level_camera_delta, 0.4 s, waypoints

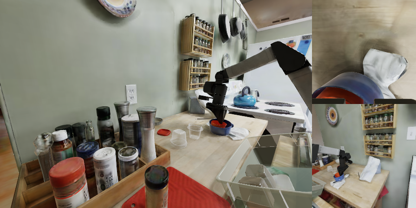R 356 234 632, -20 98 -7, 73 19 65, 4. Camera 289, 0 20 98, 100 1 0

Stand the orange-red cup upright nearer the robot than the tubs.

R512425502519504513496
